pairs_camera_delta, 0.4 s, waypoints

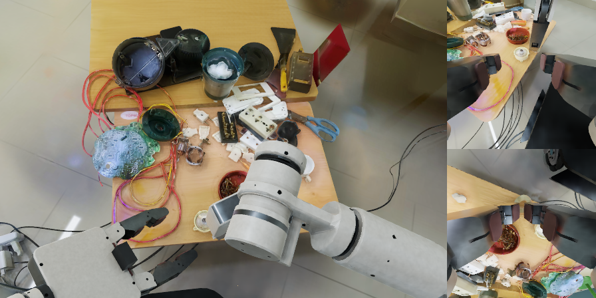R 21 198 806, -12 42 90, -90 34 -27, 21. L -108 195 715, 56 -12 82, 58 76 -28, 102. Base. Camera 813, 12 -43 -90

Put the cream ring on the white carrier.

R: position x=-4 y=-1 z=+2 rotation rx=-0.1 ry=-0.6 rz=-0.9 grip=+1 | L: position x=+0 y=+0 z=+0 rotation rx=-0.6 ry=-0.3 rz=+0.1 grip=-1 | base forward=+0 left=+0 turn_left=+0.0
